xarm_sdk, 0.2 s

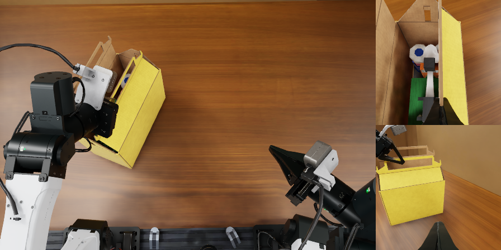R 163 -141 338, 69 70 -17, 71 -70 2, 0. L 293 189 270, 62 -29 -73, -40 -92 3, 3. Camera 28 21 917, 31 0 -95, -1 -100 0
right.set_servo_cartesian([163.1, -141.4, 337.8, 174.2, -80.4, 51.4])
right.set_gripper_position(0)
left.set_servo_cartesian([293.5, 189.1, 270.5, 177.9, -43.3, -22.0])
left.set_gripper_position(27)

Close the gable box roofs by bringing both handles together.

right.set_servo_cartesian([163.0, -141.3, 337.9, 173.8, -80.5, 51.8])
left.set_servo_cartesian([304.1, 204.7, 249.1, 179.9, -42.6, -24.0])
left.set_gripper_position(0)
